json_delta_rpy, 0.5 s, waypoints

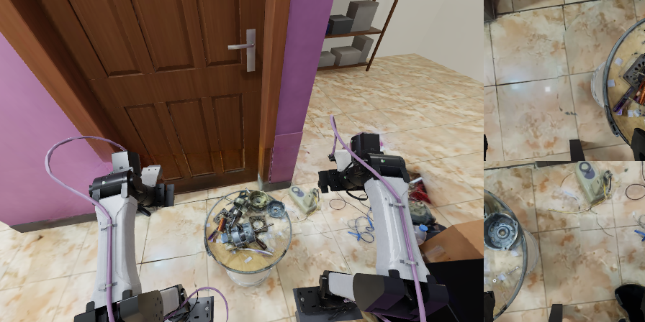R 275 -297 314, 48 0 -88, -1 -100 0, 90. L 276 294 307, 46 0 -89, -1 -100 0, 90. Camera -107 26 860, 69 -3 -72, -7 -100 -3

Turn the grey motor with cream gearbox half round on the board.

{"left": {"position": {"x": -18.1, "y": -50.6, "z": -14.7}, "rotation": {"roll": -4.6, "pitch": 2.4, "yaw": 7.0}, "grip": 0.80}}
